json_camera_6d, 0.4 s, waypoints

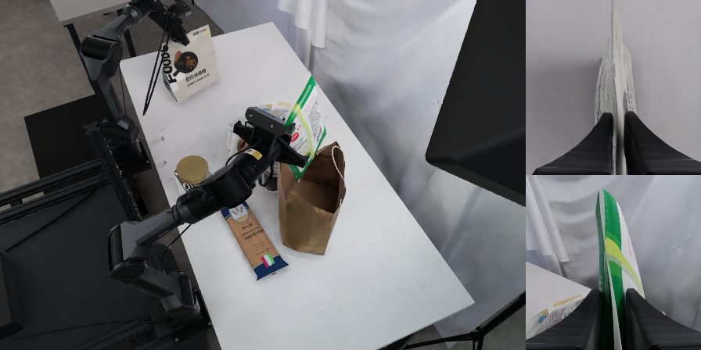R 49 -101 922, 49 -55 68, 85 46 -24, 15. L -274 -471 1541, 37 27 89, 58 68 -44, 7. Camera 1217, 0 -59 -81
{"right": {"position": [0.049, -0.101, 0.922], "rotation": [0.180, -0.698, -0.693, 0.853, 0.462, -0.244], "gripper": 0.015}, "left": {"position": [-0.274, -0.471, 1.541], "rotation": [0.724, -0.684, -0.092, 0.585, 0.678, -0.445], "gripper": 0.007}}

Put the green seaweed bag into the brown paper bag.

{"right": {"position": [0.059, -0.093, 0.942], "rotation": [0.155, -0.736, -0.659, 0.862, 0.426, -0.274], "gripper": 0.000}, "left": {"position": [-0.275, -0.463, 1.558], "rotation": [0.716, -0.693, -0.080, 0.587, 0.660, -0.469], "gripper": 0.000}}
